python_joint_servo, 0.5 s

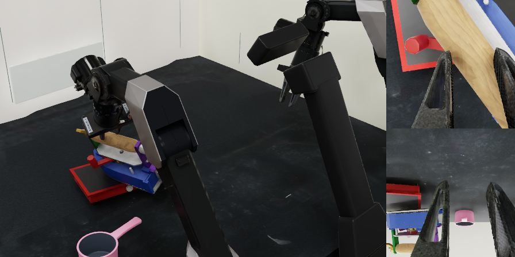R joints 14 89 -105 74 19 106, 318 -216 178, 4 44 -90, -100 7 -1, 31. L joints -6 97 -119 51 -11 6, 475 236 191, 50 -32 -80, -32 -93 17, 33. Camera -491 881 843, 64 -60 -49, -68 -73 0
right.servo_j([0.240, 1.545, -1.839, 1.297, 0.330, 1.850])
right.gripper.move(0.031)
left.servo_j([-0.099, 1.698, -2.081, 0.894, -0.189, 0.110])
left.gripper.move(0.033)

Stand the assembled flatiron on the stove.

left.servo_j([-0.139, 1.702, -1.962, 0.803, -0.105, 0.085])
left.gripper.move(0.032)
